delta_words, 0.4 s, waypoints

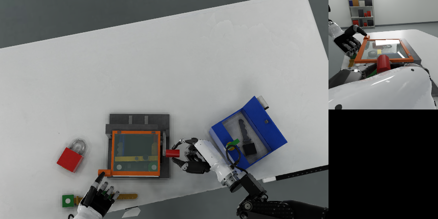R 26 1170 176, -98 17 4, 4 2 100, 22, tips -19 117 200, -20 165 220, -32 110 174, -53 115 167, -72 125 156. L -174 1185 122, 24 -28 93, 6 96 27, 20, tips 30 115 189, 33 172 200, 39 126 148, 60 131 142, 81 134 135. Camera 1276, 0 97 25, 100 0 0

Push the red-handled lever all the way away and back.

R right 1 up 22 away 37 tipnear 5 tipright 7 close 22i500500500m500500500 L right 0 close 20t500499500i500500500
